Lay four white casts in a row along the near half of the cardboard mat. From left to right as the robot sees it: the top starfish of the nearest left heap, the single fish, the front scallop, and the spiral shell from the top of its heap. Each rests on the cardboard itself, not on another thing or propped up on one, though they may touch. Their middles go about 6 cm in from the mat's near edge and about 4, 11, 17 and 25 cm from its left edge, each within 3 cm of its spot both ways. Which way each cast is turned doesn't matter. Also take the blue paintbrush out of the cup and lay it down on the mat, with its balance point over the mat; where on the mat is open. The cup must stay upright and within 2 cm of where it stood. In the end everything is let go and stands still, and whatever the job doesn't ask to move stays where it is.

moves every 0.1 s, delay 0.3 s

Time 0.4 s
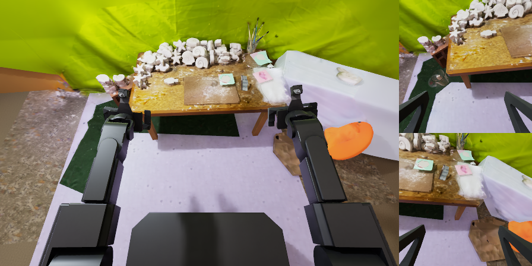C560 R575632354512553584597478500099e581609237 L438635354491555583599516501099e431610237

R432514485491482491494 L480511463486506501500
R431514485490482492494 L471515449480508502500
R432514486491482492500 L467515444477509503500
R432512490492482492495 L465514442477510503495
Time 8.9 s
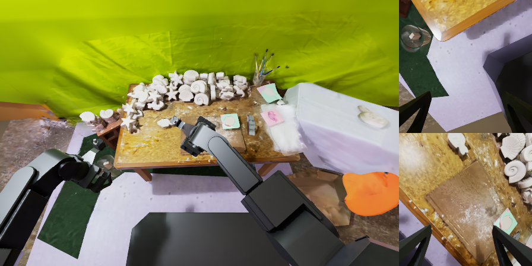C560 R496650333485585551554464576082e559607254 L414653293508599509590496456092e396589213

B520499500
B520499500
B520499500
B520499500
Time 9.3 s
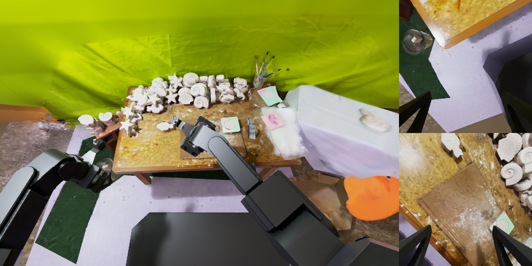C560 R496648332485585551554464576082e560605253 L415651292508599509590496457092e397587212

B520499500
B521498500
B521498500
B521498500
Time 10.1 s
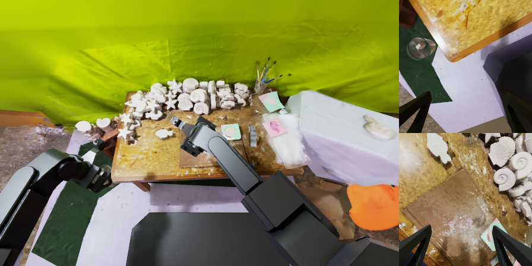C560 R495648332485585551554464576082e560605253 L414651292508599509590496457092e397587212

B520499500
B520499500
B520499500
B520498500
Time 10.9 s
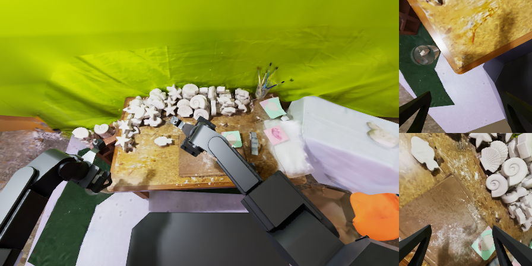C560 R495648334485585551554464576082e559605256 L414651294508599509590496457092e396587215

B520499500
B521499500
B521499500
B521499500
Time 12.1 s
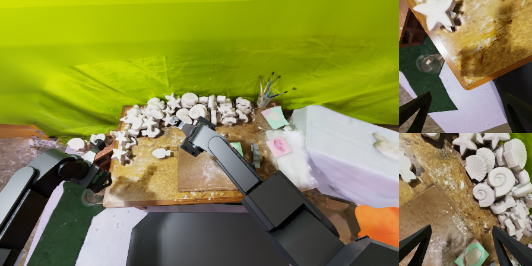C560 R495646333486585551555464575082e558603254 L413648294508599508590496456092e394584214

B520499500
B521499500
B521499500
B521498500
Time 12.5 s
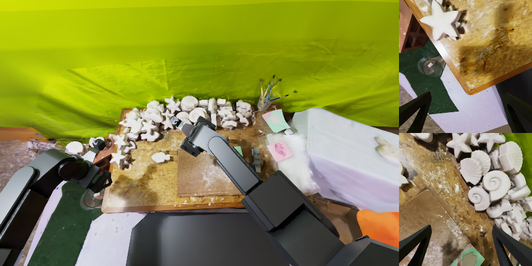C560 R496648331486585551555464575082e559605251 L414651292508599508589496455092e396587212

B520498500
B520498500
B520498500
B520499500
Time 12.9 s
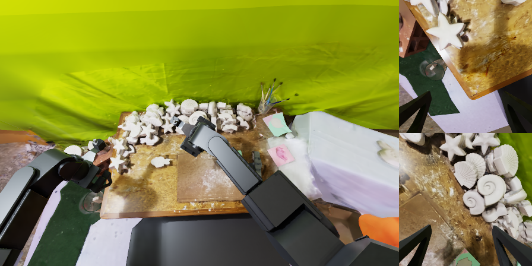C560 R496650331485585551553464576082e560607253 L415653290508599509590496457092e398588211

B520499500
B520499500
B520499500
B520499500
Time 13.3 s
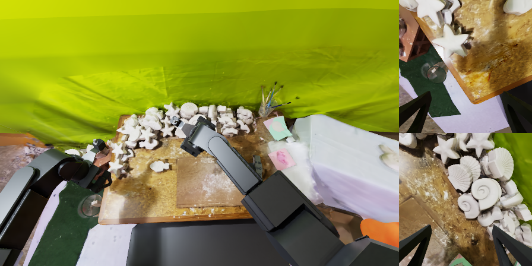C560 R495648336485585551554464576082e559604257 L414650296508599509590496457092e396586216

B520499500
B520498500
B520498500
B520498500
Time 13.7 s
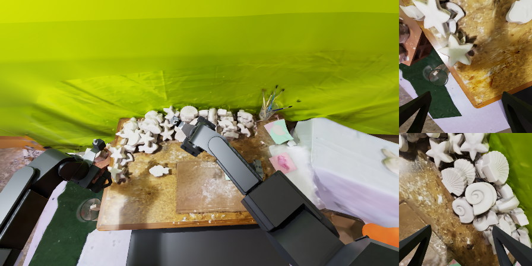C559 R495647336486585551554464576082e559604257 L414650297508599508590496456092e395586217

B521498500
B521499500
B521499500
B520499500
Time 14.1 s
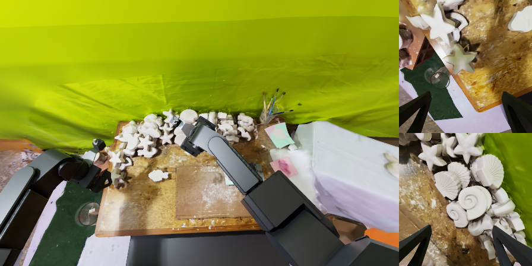C560 R497649331485585551554464576082e561606253 L415652291508599509590496457092e398588212

B515499500
B510499500
B506499500
hold
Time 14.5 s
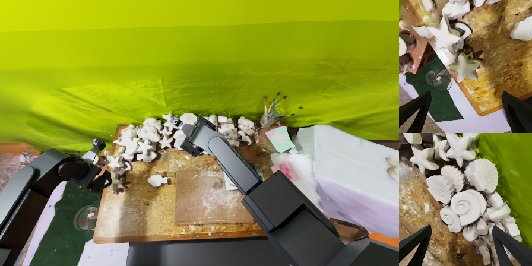C560 R495649332486585551555464575082e558606252 L413652293508599508589496455092e394587213

hold
hold
hold
R500503501501501500500
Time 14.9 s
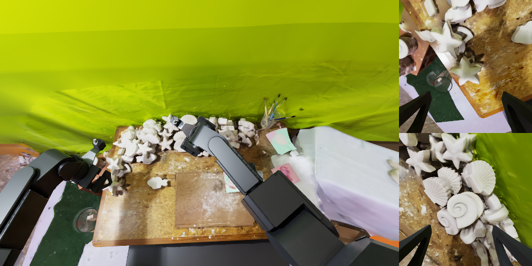C560 R498650328486585551554464576082e561607249 L416653288508599508590496456092e398589209

R500506503501502501500
R500513506500503500500
R500518509499504499500
R501522511499504499500e495494515
R502523514500504499500e496493518
R504524512
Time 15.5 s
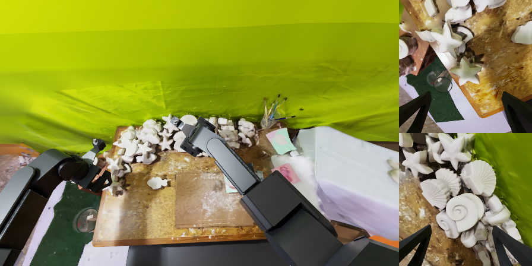C560 R497653329486584552557464574082e560607249 L416653288508599508590496456092e398589209

R505526508
R501521505
R500516506
R500510505
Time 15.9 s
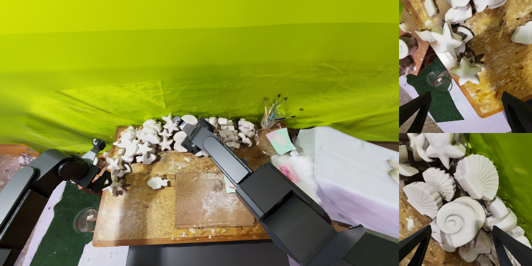C560 R498661334488584553561464571082e558605255 L416653288508599508590496456092e398589209

R501507504
R501503502e503496508
Re504497507
R501498503
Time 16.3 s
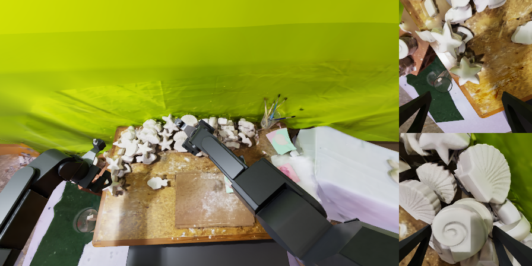C560 R498667336488585552561465571082e556603257 L416653288508599508590496456092e398589209

R506500504
R506500503
R506501502
R504501501
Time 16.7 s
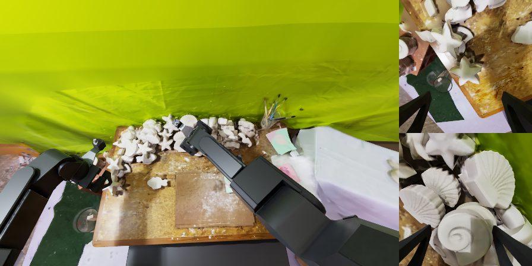C560 R496667336487585552560465572082e556603259 L416653288508599508590496456092e398589209

hold
hold
hold
hold
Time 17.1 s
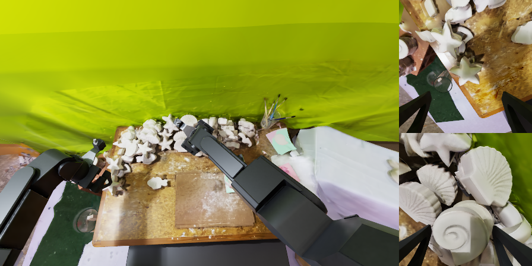C560 R497667336488585552560464571082e556602259 L416653288508599508590496456092e398589209

R501500500500500500460
R501500500500500500460
R501500500500500500460
R500500499500500500460
R500500500500500500460
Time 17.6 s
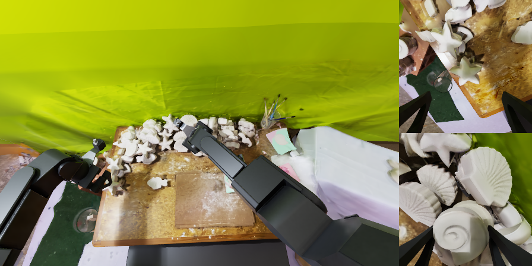C560 R497667337488584552560464571066e556602259 L416653288508599508590496456092e398589209

R500500499500500500460
R500497500
R500493499
R500485499
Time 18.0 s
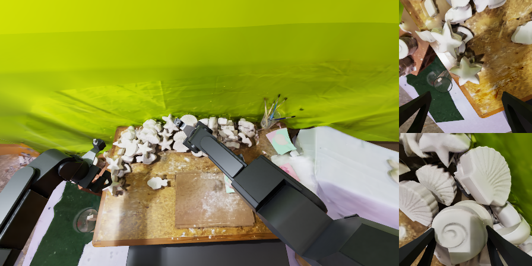C560 R497667337489584552560464571064e557602259 L416653288508599508590496456092e398589209

R499475501
R495466498501501503490
R495462495501502505490
R503469485499504506490e517506486
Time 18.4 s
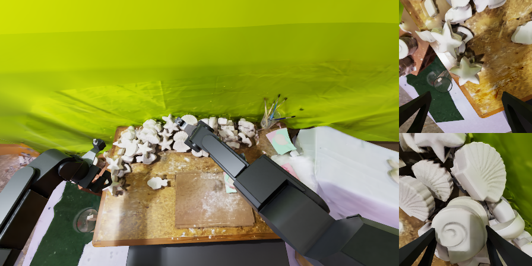C560 R500664337491585552559463572062e558603259 L416653288508599508590496456092e398589209

R513476476498508506490e521508479
R524489463497510504490
R523498449494512507490
R525502442492515509490
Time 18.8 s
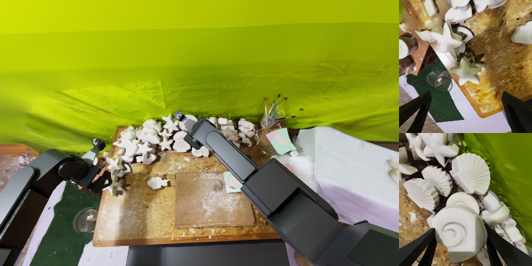C560 R502654333492586550564466569062e563604254 L416653288508599508590496456092e398589209

R533502445492517508490
R534500448493517508490
R534501448493517508490
R534502446493517507490
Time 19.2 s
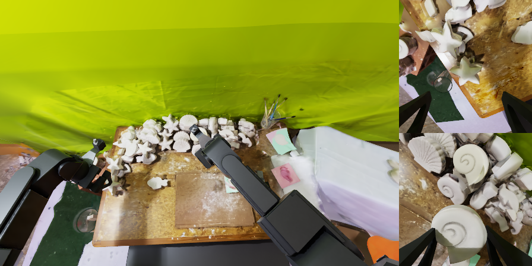C560 R513656312496591541577477559062e571609236 L416653288508599508590496456092e398589209

R536503445492517507490
R534503448493516507490
R534504452494516505490
R526508462495513505490
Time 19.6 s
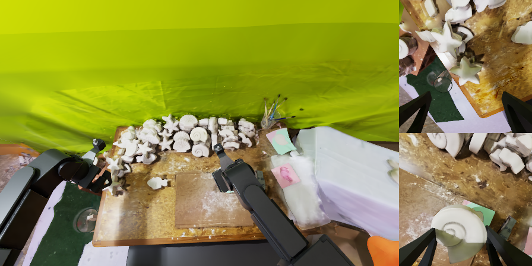C560 R527660290497595531590490542062e578610214 L416653288508599508590496456092e398589209

R520511470496510504490
R514515484498506502490
R509519492499504501490
R505522495498503500490e493501497
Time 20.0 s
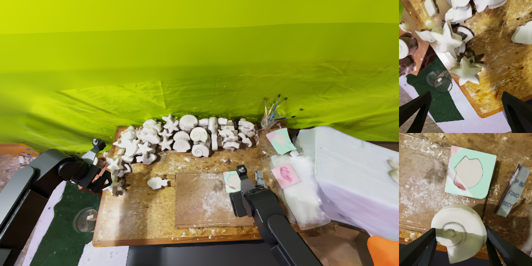C560 R539664271495597522597499525062e582606196 L416653288508599508590496456092e398589209

R503522496497502500490
R500515498
R496509499
R495503502
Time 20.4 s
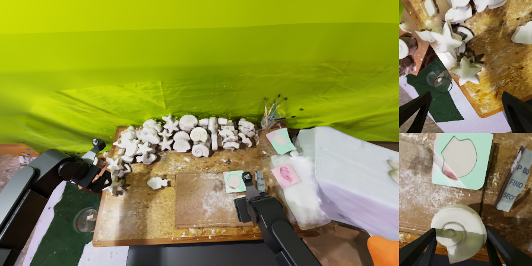C560 R543671269496597522598499522062e583605193 L416653288508599508590496456092e398589209

R495500503
R495500503
R495500503
R495500503
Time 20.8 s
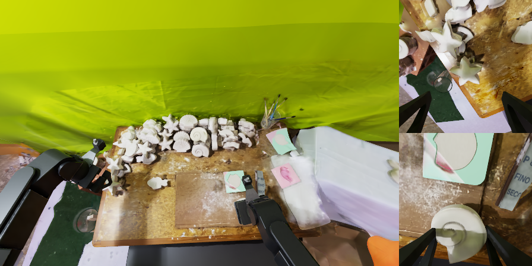C560 R543674267497598520598499522061e583605193 L416653288508599508590496456092e398589209

R495500503
R496499502
R497499502
R498499502
R500500502
hold
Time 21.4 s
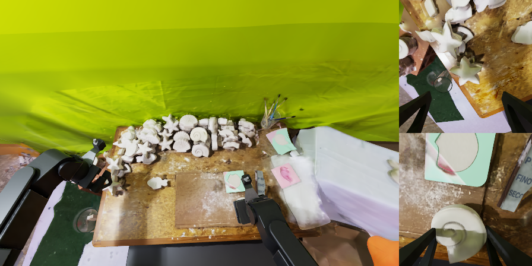C560 R542674268496598521598500521061e582605193 L416653288508599508590496456092e398589209

hold
hold
hold
R500499500501500500516
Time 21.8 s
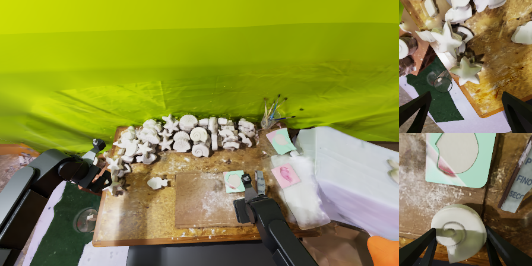C560 R542674268496598521598500520061e582605193 L416653288508599508590496456092e398589209

R500499500500500500516
R500500499500500500515
hold
hold
hold
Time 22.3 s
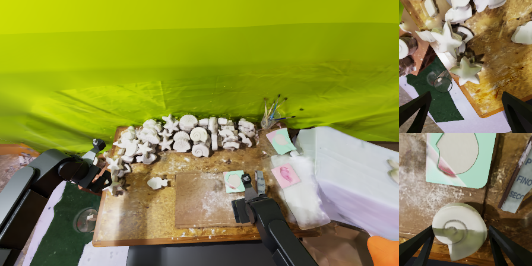C560 R542674268495598521598500520074e581605193 L416653288508599508590496456092e398589209

hold
R500495499
R500491500
R501481504
R503474505503501500500
R509467517507503499496 Le492493503
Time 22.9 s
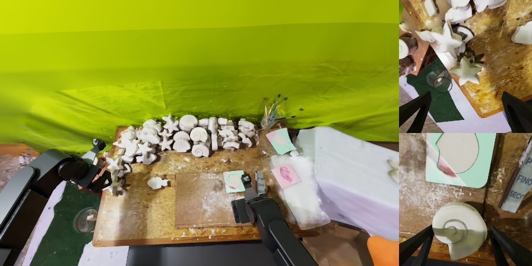C560 R542674268495598520598500520075e582605193 L416653288508599508590496456092e398589209

R513464525509504498500 Le490491503
R519466542514506497489 L499499498
R523468554518507497492
R528471563520509496487 L502502500501496499500
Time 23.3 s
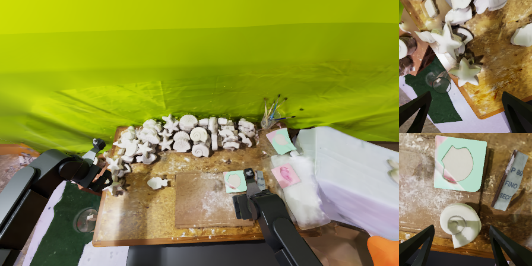C560 R543665271496597524599500517073e582605193 L416653288509599508590496457092e397588209

R528473562520510495492 L502504500501493499500
R527476560519510495487 L502510498501486498500e505504495
R525480558518510496492 L505516496501479497500e513510491
R525482558518510496487 L507522492500475496500
